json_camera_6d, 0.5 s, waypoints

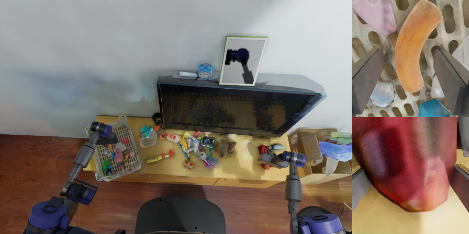R 609 321 1435, 3 35 94, 94 30 -14, 67. L -457 199 1461, 1 47 88, 100 -5 2, 43. Camera 1436, 0 -47 -88
{"right": {"position": [0.609, 0.321, 1.435], "rotation": [0.329, -0.889, 0.319, 0.944, 0.297, -0.145], "gripper": 0.067}, "left": {"position": [-0.457, 0.199, 1.461], "rotation": [-0.058, -0.880, 0.471, 0.998, -0.054, 0.022], "gripper": 0.043}}

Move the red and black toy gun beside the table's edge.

{"right": {"position": [0.609, 0.322, 1.435], "rotation": [0.330, -0.888, 0.319, 0.944, 0.298, -0.145], "gripper": 0.085}, "left": {"position": [-0.457, 0.199, 1.461], "rotation": [-0.058, -0.881, 0.470, 0.998, -0.054, 0.021], "gripper": 0.036}}
